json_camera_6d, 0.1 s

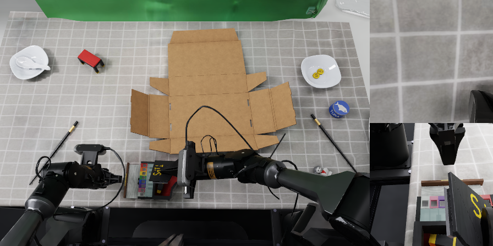R -51 128 738, -88 14 46, 4 -93 37, 0. L -229 167 823, 20 24 95, 98 0 -20, 0. Camera 856, -2 -34 -94
{"right": {"position": [-0.051, 0.128, 0.738], "rotation": [-0.474, -0.342, -0.812, 0.044, -0.930, 0.366], "gripper": 0.000}, "left": {"position": [-0.229, 0.167, 0.823], "rotation": [0.048, -0.970, 0.238, 0.979, -0.002, -0.204], "gripper": 0.000}}

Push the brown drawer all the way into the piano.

{"right": {"position": [-0.041, 0.142, 0.763], "rotation": [-0.497, -0.327, -0.804, 0.066, -0.938, 0.341], "gripper": 0.000}, "left": {"position": [-0.229, 0.167, 0.823], "rotation": [0.048, -0.970, 0.238, 0.979, -0.002, -0.203], "gripper": 0.000}}
